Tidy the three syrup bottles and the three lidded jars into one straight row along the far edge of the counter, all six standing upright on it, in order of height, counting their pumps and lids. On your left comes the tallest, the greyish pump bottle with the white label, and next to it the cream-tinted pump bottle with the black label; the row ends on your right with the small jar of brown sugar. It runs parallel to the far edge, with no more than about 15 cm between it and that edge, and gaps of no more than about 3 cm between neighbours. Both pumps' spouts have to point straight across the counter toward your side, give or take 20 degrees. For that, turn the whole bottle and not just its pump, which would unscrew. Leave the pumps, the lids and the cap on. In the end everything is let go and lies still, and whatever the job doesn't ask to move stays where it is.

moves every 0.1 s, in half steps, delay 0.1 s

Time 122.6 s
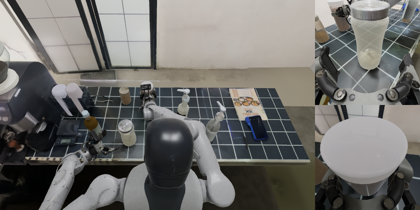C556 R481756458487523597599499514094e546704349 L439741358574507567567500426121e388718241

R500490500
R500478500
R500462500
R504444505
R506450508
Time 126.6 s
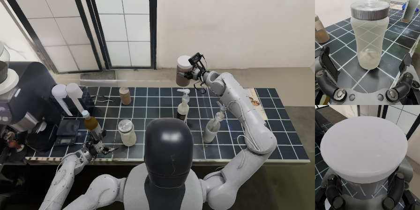C556 R536684437430523568569498572094e607670321 L439741358574507567567500426121e388718241

R569532506498484501490
R563540508497488502490
R560544510497490502490
R551552512497492502490e518548521
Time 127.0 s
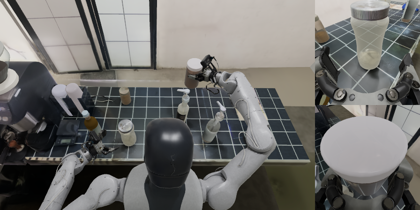C556 R550689437422523559560498580094e611677324 L439741358574507567567500426121e388718241

R549556516e518550521
R538558514
R534558515
R528562517500502503490
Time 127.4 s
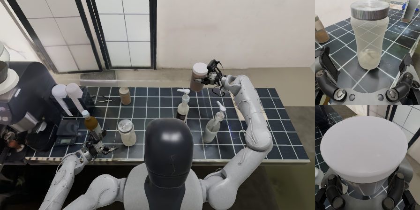C556 R560700440421524557558498581094e614685327 L439741358574507567567500426121e388718241

R526564518500506503490
R522568519497508502490e516542508
R519568518497508502490e513542508
R516566518498508504490
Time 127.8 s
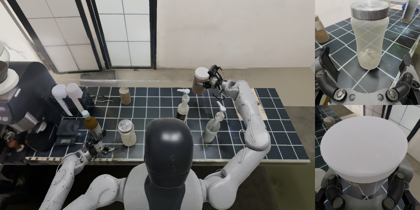C556 R566713444424524561562498578094e616692329 L439741358574507567567500426121e388718241

R513568518498508504490
R510570517497508502490
R512572519497510502490
R510572517498510501490
